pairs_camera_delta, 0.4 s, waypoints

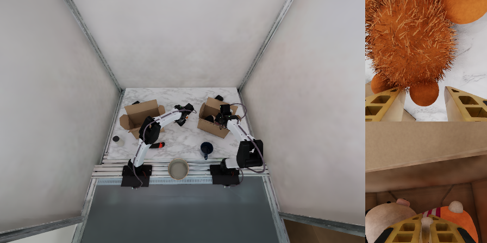R 289 -14 1012, 10 -3 99, 85 52 -7, 4. L -38 -5 1070, -19 18 97, 73 68 2, 40. Camera 984, 1 -49 -87

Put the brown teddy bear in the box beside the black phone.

R: position x=+1 y=+2 z=+11 rotation rx=+1.1 ry=+0.0 rz=+0.0 grip=-4 | L: position x=+0 y=+0 z=+0 grip=-40
